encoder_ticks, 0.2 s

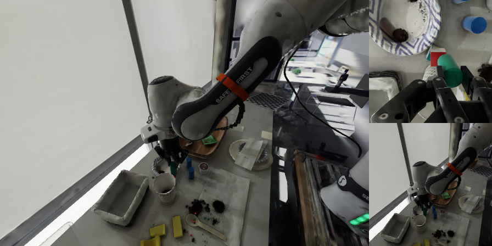R joints 0 27 20 -108 -13 135 -74, 600 204 145, 0 1 -100, -98 -19 -1, 29. Camera 362 467 579, 45 -70 -56, -86 -51 -6
2046,2359,2279,814,1898,3582,1205,29

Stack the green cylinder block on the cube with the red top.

2062,2405,2268,852,1881,3582,1212,0
